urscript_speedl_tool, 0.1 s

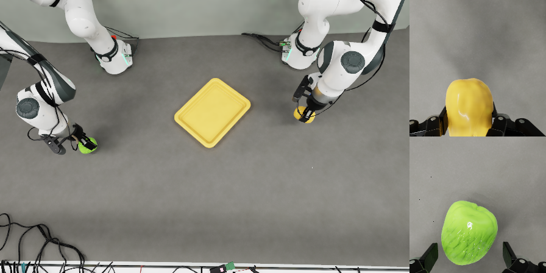R -595 889 311, -2 100 2, -74 -3 67, 88. L 424 848 409, 1 100 0, 56 -1 83, 54. Camera 934, -4 94 34, 100 4 0

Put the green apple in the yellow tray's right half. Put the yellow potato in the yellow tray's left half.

speedl(in_tool([0.000, 0.000, 0.000, -0.03, 0.01, 0.01]), a=5) # right
rq_move(2) # right
speedl(in_tool([0.000, 0.000, 0.000, 0.00, 0.00, 0.03]), a=5) # left
rq_move(214) # left
